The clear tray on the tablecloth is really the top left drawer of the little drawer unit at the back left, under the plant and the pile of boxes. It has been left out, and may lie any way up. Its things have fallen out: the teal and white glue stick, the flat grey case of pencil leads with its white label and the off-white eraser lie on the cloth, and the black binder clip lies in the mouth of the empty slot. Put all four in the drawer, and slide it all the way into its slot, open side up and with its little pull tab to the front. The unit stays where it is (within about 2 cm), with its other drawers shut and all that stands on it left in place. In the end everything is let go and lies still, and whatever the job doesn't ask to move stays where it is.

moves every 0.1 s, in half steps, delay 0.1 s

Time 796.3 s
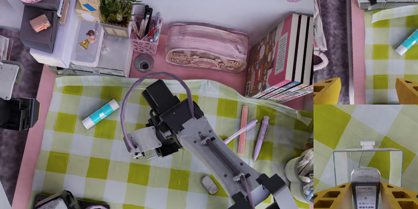C577 R501724278473595488461501592029 L426683293506595531599499486060

R499510504497500496514
R499510504497500496508
R499506504
R497500507
R497498507
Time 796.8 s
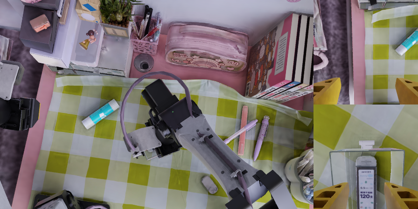C577 R501726278474596486461502592038 L426683293506595531599499486060

R499498504
hold
R501474504509502505500
R499448506518504509500
R512436498520520511500
R524436488518538509500
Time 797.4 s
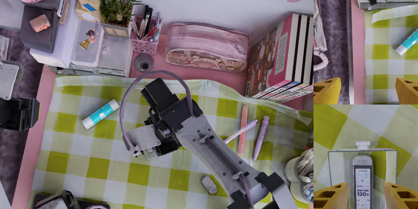C577 R500722280471595491462498593038 L426683293506595531599499486060

R542468471507550505500
R551498464498556498500
R557514461491558495505
R557514463491560495505
R557510465493560497505
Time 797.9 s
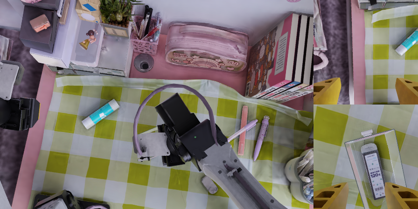C577 R507717274469595503488493599040 L426683293506595531599499486060

R555510463495560497500
R555510463495560497500
R555514463495560497500
R555514465495560497505
R555516463495562497505
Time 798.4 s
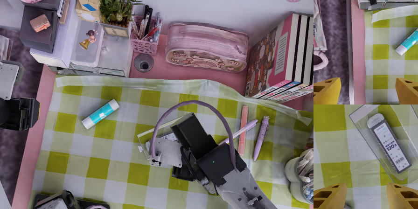C577 R516718267473596510522496598044 L426683293506595531599499486060

R557516463493562497505
R559518461493562497500
R559518461493560495500
R553518465495556495500
R544518473495544497500
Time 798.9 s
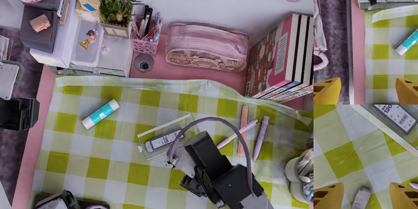C577 R525719260479596516553498585049 L426683293506595531599499486060

R539516478497538496505
R535516478497534496505
R533516479497530496500
R531516479497526496500
R527516482497524496500
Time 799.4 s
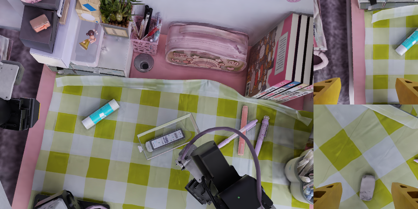C577 R530719256482597518569499573053 L426683293506595531599499486060

R527516482499522496500
R527516482499520496500
R526516482499516496500
R520514487500512498500
R517514489499508496500
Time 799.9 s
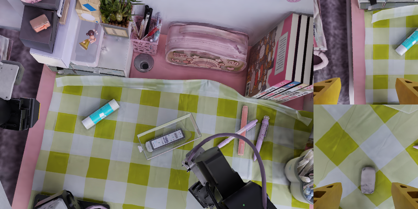C577 R533719254484597520575499566053 L426683293506595531599499486060

R515516492499506496500
R513516492499506496500
R513516492499506496500
R513514492499504496500
R509510495
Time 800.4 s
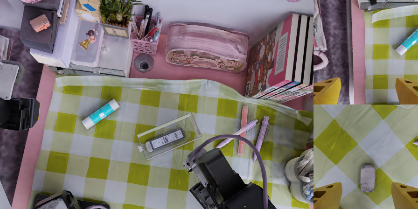C577 R534720253485597520577499564053 L426683293506595531599499486060

R506506499
R502504500
hold
hold
hold
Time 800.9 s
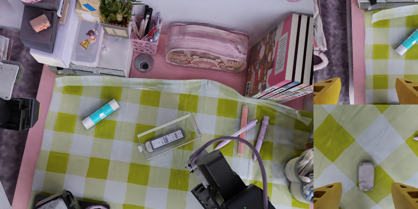C577 R535721252486597520577498564053 L426683293506595531599499486060

R497514505493502497500 L509512509503510506500
R497530507489504494500 L521526517504520512500
R498546502480504487500 L542544520500530514500
R504556497473502484500 L555554516498538514500
R503544495477502485500 L546544509498532512500
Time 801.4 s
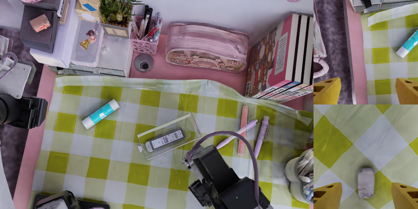C577 R534726254490599514578499563053 L430688296505595532597503476060

R505536493480500487500 L546544507496532513500
R503530495482500489500 L550546510498534514500
R502524498484500490500 L546542507498530512500
R498510502493500495500 L545546505496532513500
R493498509 L550548508496534513500
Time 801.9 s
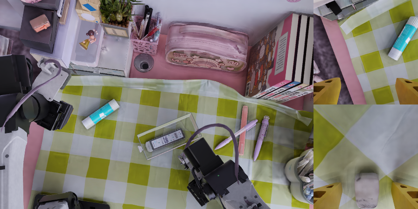C577 R536734251501600498578501562053 L440698298506596528589508455060

R494494511 L544544507496532511500
R493494509 L548552507494532511500
R493494509 L552560510494536513500
R493494509 L548556507492532511500
R493494509500500502463 L547558505490534512500
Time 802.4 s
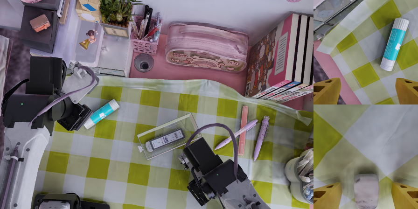C577 R536735251501600498578500562053 L451706299506596527576512437060

R493494509500500502463 L550560506492536513500
R495494507500500502481 L545556503492532511500
R496496503500500502492 L541556492488528512500
R498498500500500502492 L539554490485526510500
R498498500500500500492 L529542491489520508500
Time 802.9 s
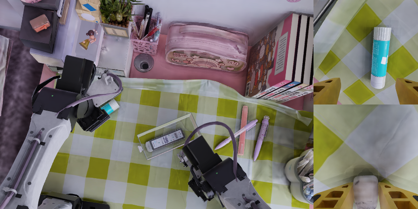C577 R535734252501600498578500562025 L461716300506598520561512422060

L513528494493512505500
R500482500509500507490 L504512497499506504500
R500464500518500511490 L502510500499506504500
R498442502529500520490 L502510500499506504500
R500434500534500523490 L504510499498506502500
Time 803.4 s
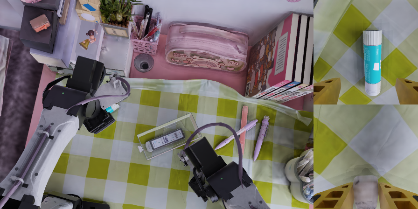C577 R534730254496600506578499562025 L463719299505598517557511419060

R493446521529506520490 L502510500
R486460543523510515490 L502508498
R479470562516514514490 L502504500
R482474551514512510490
R480476554512514510490
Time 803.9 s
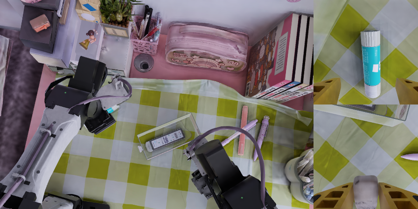C577 R532719261484595527582497558024 L463720299505599516555511417060

R477480562512516510490
R472474579514518512490
R479482558509514509490
R480488556509514509490
R482492555509516509490
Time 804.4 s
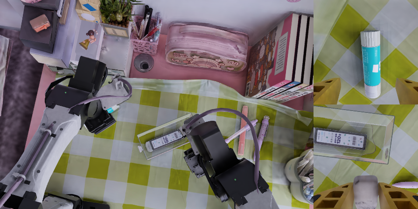C577 R526715274480591535586499551024 L463720299505599516555511417060

R483492557509516509490
R487494549509514507490
R490494542509514505490
R495494533507512503490
R496498529504510501490
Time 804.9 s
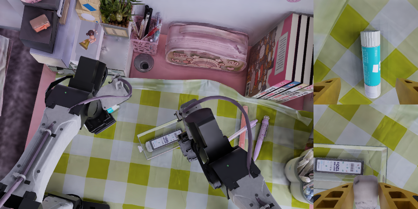C577 R522715284478588542590501544024 L463720299505599516555511417060

R498502525502508502490
R497506523502508500490
R499506522500506500490
R497504523502506500490
R497502523
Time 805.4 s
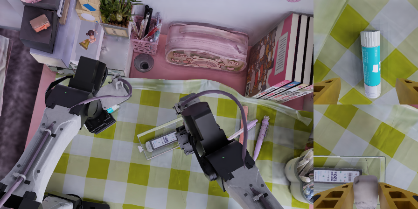C577 R521716287479588543591501541024 L463720299505599516555511417060

R498500514
R500500510
R501498508
R501498508
R501498508
R501498508
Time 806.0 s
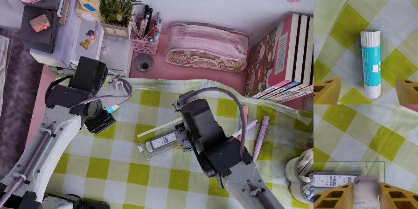C577 R521717289480588543591501541024 L463720299505599516555511417060

R501498506
R501498504
hold
hold
hold
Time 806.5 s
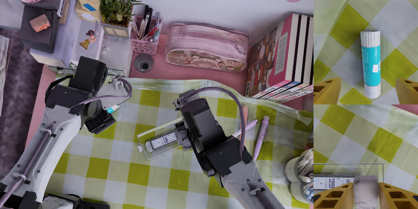C577 R521716290480588544592501540024 L463720299505599516555511417060

hold
R500514498493500497490 L503512504494492501500
R502530498487500494490 L507524507490484502500
R502542498485500492490 L507542507482486503500
R503546493482498491490 L505546509481492505500
R503528493487498494490 L504544512483496505500
R503512495493498497490 L504540514484498504500
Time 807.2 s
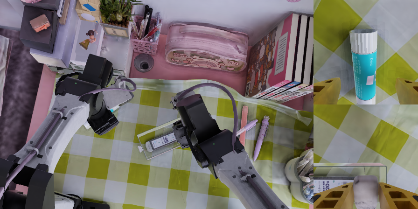C577 R521722290484591538592500539024 L463729297501600503558502419060

R501502496 L504520516492498503500
R501502496 L504502516
R501502494498498500514 L507490517
R501502494498498500508 L505488517506498499500
R501502496 L504488516
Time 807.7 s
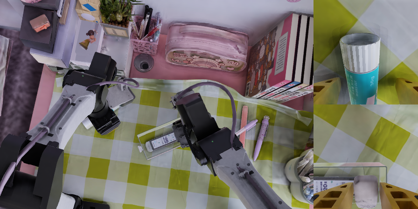C577 R521723290485592537592500539031 L464734297499600495558497419060

R501502494 L504488516
R499502494 L504490512
R499502496 L501494506
hold
L500498502500498500460
